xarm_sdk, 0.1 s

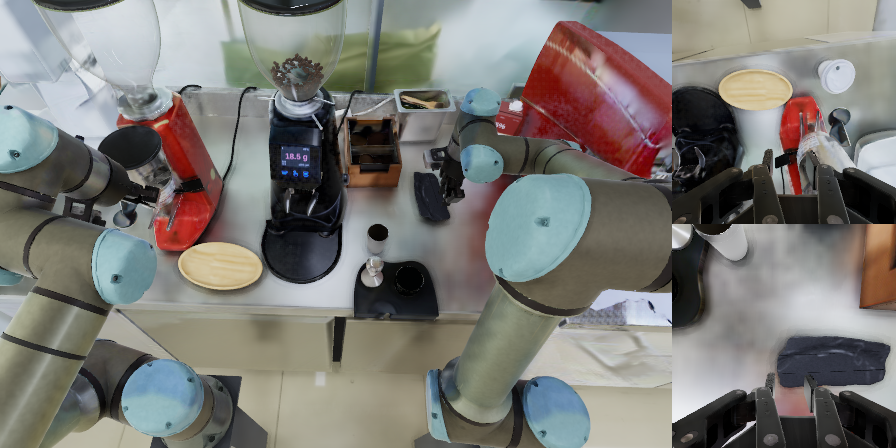R 545 -239 102, 0 0 -100, 99 11 0, 34. L 317 418 343, 42 2 -91, 11 99 7, 38. Camera -114 49 934, 55 0 -83, 4 -100 2
right.set_servo_cartesian([544.6, -239.3, 102.2, -179.8, 0.1, 96.4])
right.set_gripper_position(332)
left.set_servo_cartesian([317.2, 417.7, 342.7, 175.5, 24.7, 172.0])
left.set_gripper_position(366)

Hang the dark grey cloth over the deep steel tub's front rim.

right.set_servo_cartesian([532.6, -240.7, 53.0, -179.8, 0.1, 98.7])
left.set_servo_cartesian([317.0, 417.7, 342.6, 175.5, 24.7, 172.1])
left.set_gripper_position(369)
